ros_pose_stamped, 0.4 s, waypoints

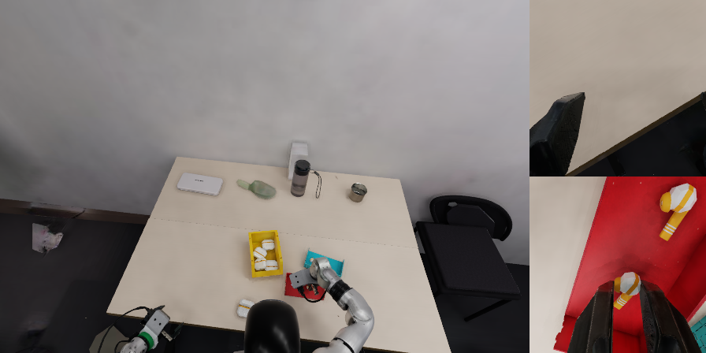R 301 -160 22, -5 9 -99, 96 27 -3, 17. L 173 319 56, 75 -39 -53, -55 -82 -18, 82. Camera -85 33 1073, 66 -1 -75, 3 -100 3
right_pose: {position: {x: 0.3009, y: -0.1599, z: 0.0219}, orientation: {x: -0.605, y: -0.794, z: -0.021, w: 0.049}}
right_gripper: {position: 0.0174}
left_pose: {position: {x: 0.1734, y: 0.3188, z: 0.0560}, orientation: {x: 0.824, y: -0.295, z: 0.479, w: 0.063}}
left_gripper: {position: 0.0818}

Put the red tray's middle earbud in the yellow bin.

right_pose: {position: {x: 0.3053, y: -0.1572, z: 0.0665}, orientation: {x: -0.600, y: -0.798, z: -0.026, w: 0.048}}
right_gripper: {position: 0.0112}
